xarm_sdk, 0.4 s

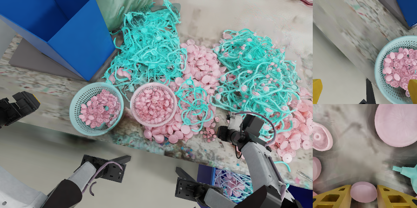R 293 -310 13, 27 0 -96, -1 -100 0, 26. L 160 450 310, 33 32 -89, 72 -69 1, 94. Camera 151 3 752, 27 6 -96, 22 -98 0
right.set_servo_cartesian([293.3, -310.4, 13.0, -179.9, -15.7, -0.7])
right.set_gripper_position(232)
left.set_servo_cartesian([160.0, 450.3, 309.8, 179.1, -27.5, 46.4])
left.set_gripper_position(850)

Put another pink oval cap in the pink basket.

right.set_servo_cartesian([284.6, -309.6, 47.8, -180.4, -18.1, -0.9])
right.set_gripper_position(87)
left.set_servo_cartesian([160.2, 450.3, 309.8, 179.1, -27.6, 46.4])
